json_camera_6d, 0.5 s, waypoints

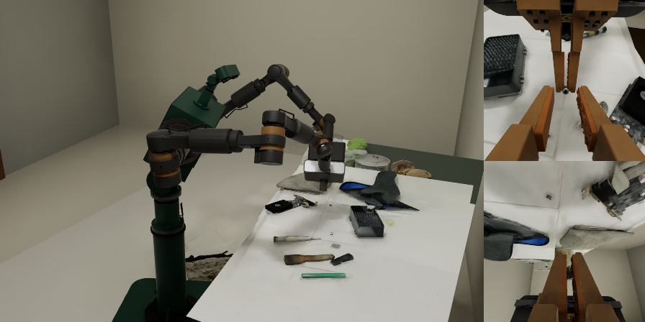R 310 81 1822, 15 41 90, -98 -6 19, 3. L 316 57 1845, -16 82 -55, -98 -7 18, 17. Base. Head -14 62. Camera 820, 0 -94 -34
{"right": {"position": [0.310, 0.081, 1.822], "rotation": [-0.133, 0.911, -0.390, -0.980, -0.063, 0.188], "gripper": 0.003}, "left": {"position": [0.316, 0.057, 1.845], "rotation": [-0.113, -0.568, -0.815, -0.980, -0.069, 0.184], "gripper": 0.017}, "base": [0.000, 0.000, 0.000], "head": [-0.245, 1.081]}

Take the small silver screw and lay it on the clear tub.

{"right": {"position": [0.310, 0.081, 1.822], "rotation": [-0.132, 0.911, -0.390, -0.980, -0.062, 0.187], "gripper": 0.000}, "left": {"position": [0.315, 0.064, 1.840], "rotation": [-0.115, -0.567, -0.815, -0.980, -0.068, 0.186], "gripper": 0.016}, "base": [0.000, 0.000, 0.000], "head": [-0.245, 1.082]}
